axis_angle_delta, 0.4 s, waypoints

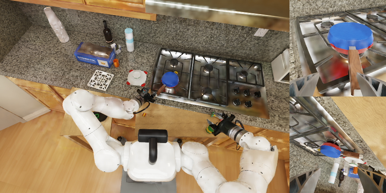R 236 -341 231, 71 38 -59, -63 72 -28, 51. L 481 -6 87, 73 -55 -41, -60 -80 0, 49. Camera -111 20 1102, 47 3 -88, 3 -100 -1

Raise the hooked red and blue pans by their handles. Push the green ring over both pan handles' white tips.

right position: 13.8 5.7 2.5; rotation: 0.96 -0.25 -0.13 21.6; gripper: 5.0
left position: -2.5 14.3 4.4; rotation: 0.54 0.83 0.13 14.7; gripper: 5.0
